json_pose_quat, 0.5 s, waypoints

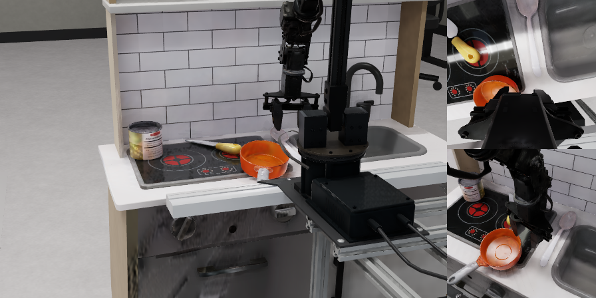R 217 -25 81, 5 3 -100, -21 -98 -4, 32. Camera -727 374 414, 90 -26 -35, -28 -96 0
{"arm": {"position": [0.217, -0.025, 0.081], "rotation": [0.019, -0.994, 0.106, -0.024], "gripper": 0.032}}

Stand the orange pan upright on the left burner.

{"arm": {"position": [0.126, 0.053, 0.068], "rotation": [0.042, -0.981, 0.187, -0.003], "gripper": 0.041}}
